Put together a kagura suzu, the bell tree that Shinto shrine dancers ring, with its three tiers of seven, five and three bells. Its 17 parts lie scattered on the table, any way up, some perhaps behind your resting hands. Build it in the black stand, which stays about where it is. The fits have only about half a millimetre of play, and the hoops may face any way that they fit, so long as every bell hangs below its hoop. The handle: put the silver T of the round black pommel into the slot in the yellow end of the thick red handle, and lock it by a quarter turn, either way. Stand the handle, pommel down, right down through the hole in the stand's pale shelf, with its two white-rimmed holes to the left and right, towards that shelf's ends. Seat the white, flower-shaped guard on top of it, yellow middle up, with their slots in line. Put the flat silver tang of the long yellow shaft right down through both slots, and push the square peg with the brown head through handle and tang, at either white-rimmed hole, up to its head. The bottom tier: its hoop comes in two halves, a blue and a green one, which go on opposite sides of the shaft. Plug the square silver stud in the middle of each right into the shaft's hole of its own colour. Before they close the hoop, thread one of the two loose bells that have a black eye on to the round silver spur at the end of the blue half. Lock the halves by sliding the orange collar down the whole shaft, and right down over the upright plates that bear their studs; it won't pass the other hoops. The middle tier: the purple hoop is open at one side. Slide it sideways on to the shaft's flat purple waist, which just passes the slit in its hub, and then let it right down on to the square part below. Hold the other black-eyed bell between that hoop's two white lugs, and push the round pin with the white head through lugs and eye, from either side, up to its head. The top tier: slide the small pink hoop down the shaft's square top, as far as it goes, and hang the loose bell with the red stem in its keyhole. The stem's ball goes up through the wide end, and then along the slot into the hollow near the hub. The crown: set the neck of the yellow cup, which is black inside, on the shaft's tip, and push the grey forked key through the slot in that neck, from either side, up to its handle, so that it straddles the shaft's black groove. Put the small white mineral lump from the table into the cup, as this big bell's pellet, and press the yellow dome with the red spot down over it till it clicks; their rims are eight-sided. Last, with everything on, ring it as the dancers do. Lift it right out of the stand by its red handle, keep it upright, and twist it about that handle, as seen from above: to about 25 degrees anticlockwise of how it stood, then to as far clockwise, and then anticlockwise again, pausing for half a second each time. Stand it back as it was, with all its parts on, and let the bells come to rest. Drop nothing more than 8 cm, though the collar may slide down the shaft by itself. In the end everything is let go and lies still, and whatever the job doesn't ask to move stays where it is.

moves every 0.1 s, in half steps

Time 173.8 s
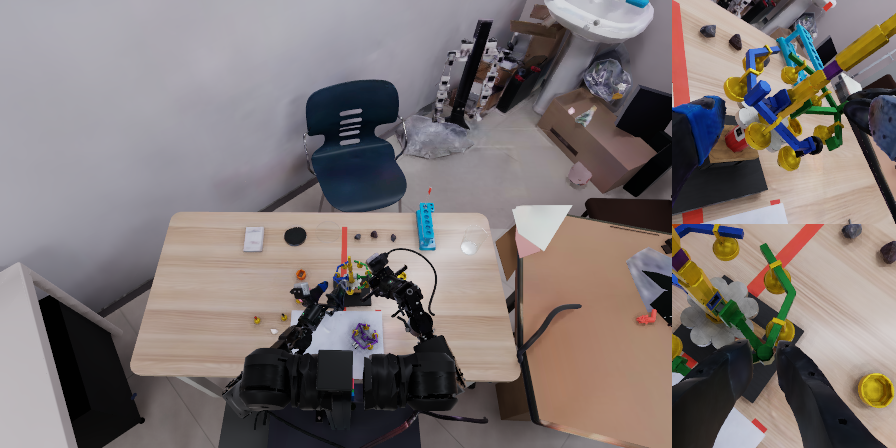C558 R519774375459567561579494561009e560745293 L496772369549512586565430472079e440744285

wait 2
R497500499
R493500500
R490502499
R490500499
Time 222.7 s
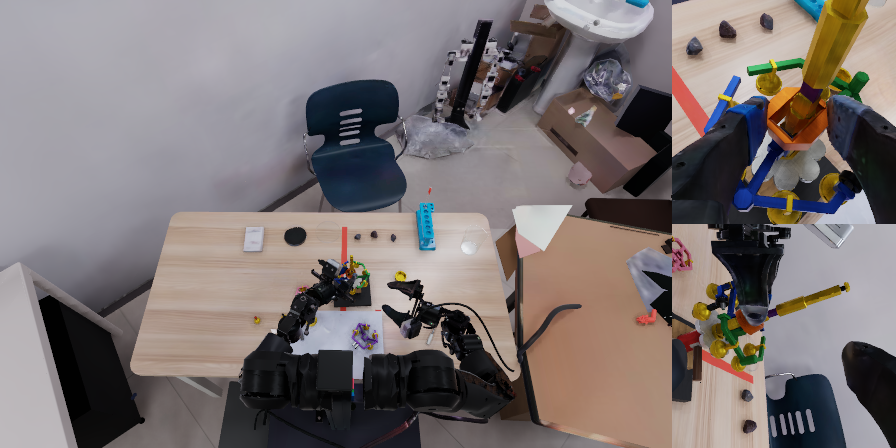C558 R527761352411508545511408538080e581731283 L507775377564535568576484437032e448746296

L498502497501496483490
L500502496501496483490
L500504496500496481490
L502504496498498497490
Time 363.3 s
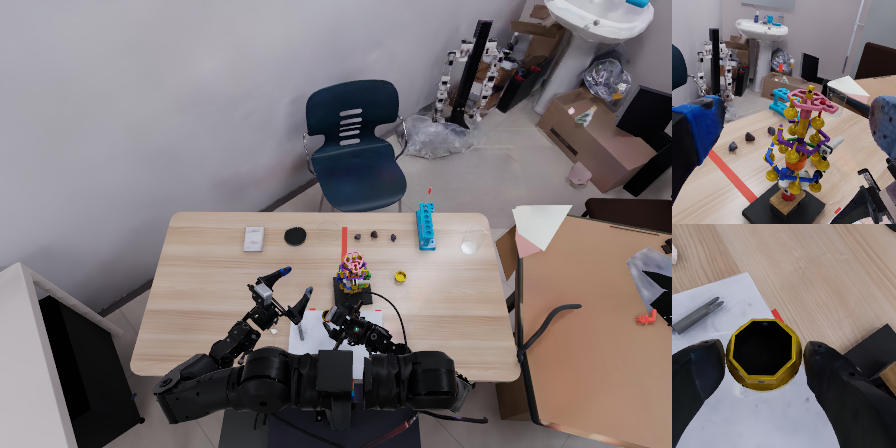C558 R487785346432552552551481584038e563744287 L474735355568484572571488431080e413714279

R525490492503506498490
R527486495504508495490
R537480496508512493490
R547466497511518491490
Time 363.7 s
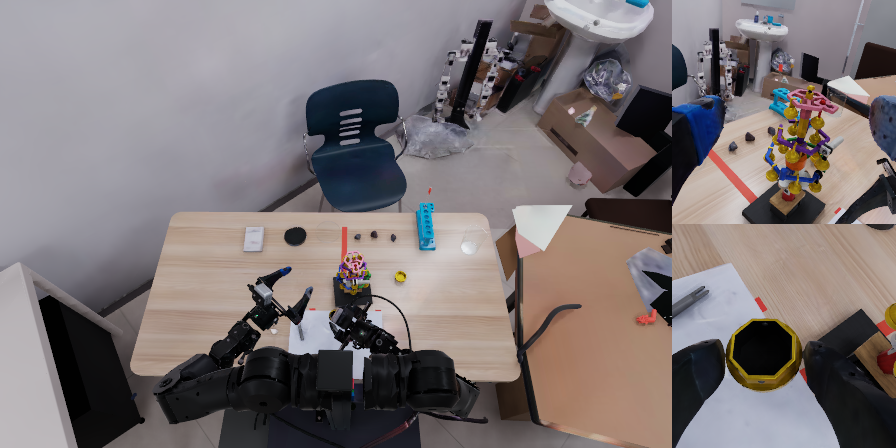C558 R493781346438552559555475579038e567742283 L474735355568484572571488431080e413714279

R557456498513522490490
R557450498514520492490
R551446504511518491490
R547442512508520493490
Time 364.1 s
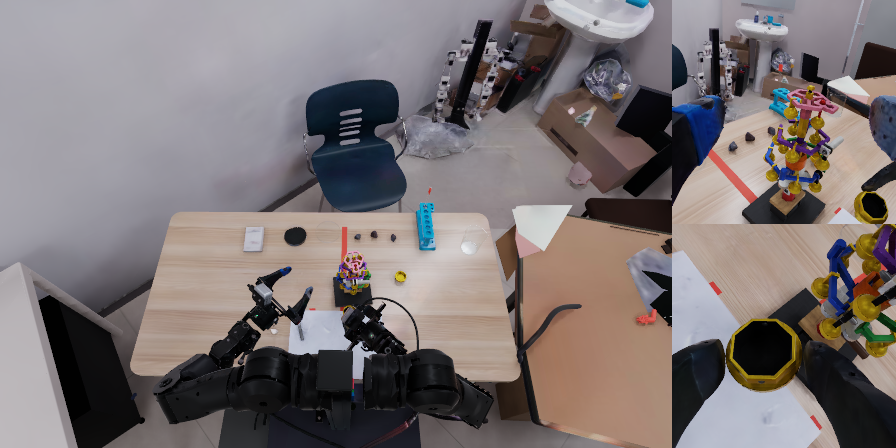C558 R503772347451551571564465569038e572738278 L474735355568484572571488431080e413714279

R545434520510520494490e510490482
R529456513507512496490e505494485
R520462514503510498490
R521458520501510497490
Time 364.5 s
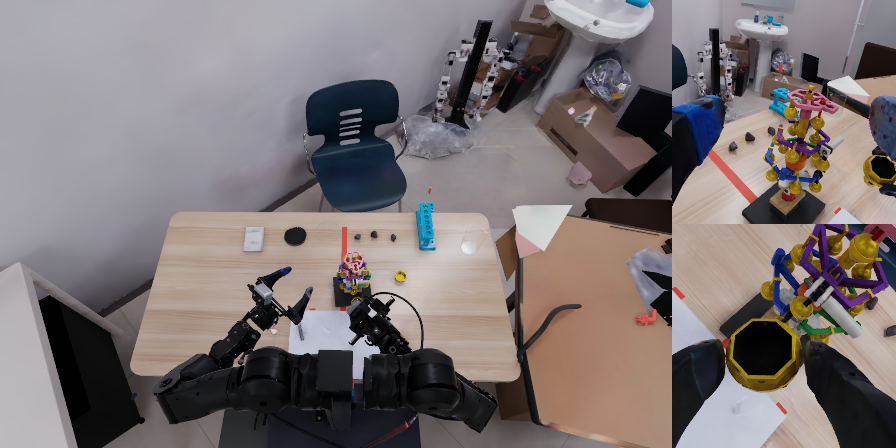C558 R509764350460550577569461561038e573737277 L474735355568484572571488431080e413714279

R516460519504508500490
R508472514504504500490
R509470515502508499490
R514452527503512501490
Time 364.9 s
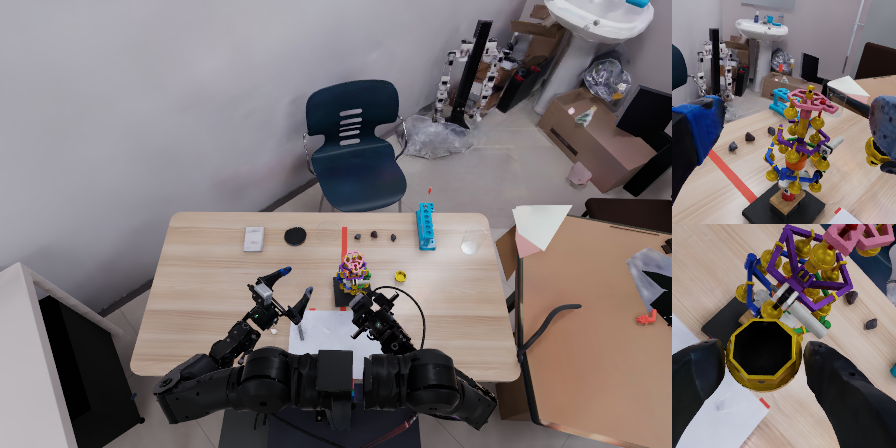C558 R512758352465550579571459557038e573738279 L474735355568484572571488431080e413714279

R509434539504518507490
R507428547503522512490
R502430546503522512490
R499434552501528518490e437534550
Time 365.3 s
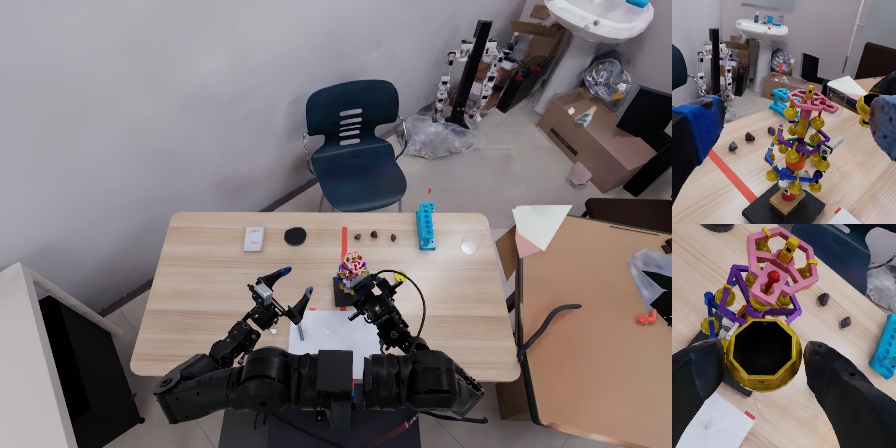C558 R513747360474550583581464546038e566742286 L474735355568484572571488431080e413714279

R492438554500532523490e420532557
R489448548499528522490
R489466537497522518490
R494480525498514513490
